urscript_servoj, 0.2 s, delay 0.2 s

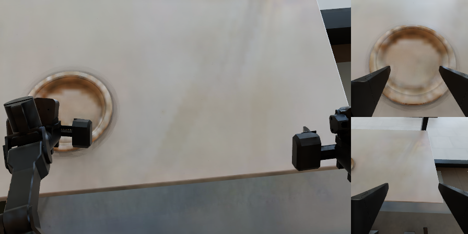R joints 1 71 74 -44 0 -1, 359 -242 285, 76 2 -65, 4 -100 0, 86. L joints 10 118 80 -10 13 15, 527 308 67, 67 -11 -73, -17 -99 -1, 86. Camera 66 73 1021, 42 -4 -90, -10 -100 0
servoj([0.0138, 1.2417, 1.2936, -0.7596, -0.0086, -0.0162]) # right
rq_move(0) # right
servoj([0.1790, 2.0629, 1.3883, -0.1761, 0.2274, 0.2696]) # left
rq_move(0) # left

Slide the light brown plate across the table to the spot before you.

servoj([0.1554, 2.1470, 1.4270, -0.1269, 0.2091, 0.2500]) # left
